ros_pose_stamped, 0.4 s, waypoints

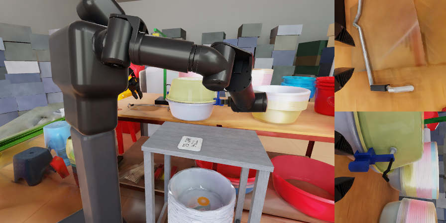R 639 -281 146, 62 75 -23, 77 -64 -1, 36. L 545 459 78, 45 7 -89, -30 95 -8, 36. Camera -275 -706 360, 68 68 -28, 71 -71 0
right_pose: {position: {x: 0.6386, y: -0.2807, z: 0.1461}, orientation: {x: -0.712, y: -0.332, z: -0.559, w: 0.265}}
right_gripper: {position: 0.0365}
left_pose: {position: {x: 0.5449, y: 0.4587, z: 0.0777}, orientation: {x: -0.156, y: 0.959, z: -0.002, w: 0.236}}
left_gripper: {position: 0.0364}

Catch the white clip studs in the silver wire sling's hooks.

right_pose: {position: {x: 0.6386, y: -0.2808, z: 0.1462}, orientation: {x: -0.712, y: -0.332, z: -0.559, w: 0.265}}
left_pose: {position: {x: 0.4898, y: 0.4956, z: 0.0713}, orientation: {x: -0.243, y: 0.960, z: 0.033, w: 0.132}}
left_gripper: {position: 0.0371}
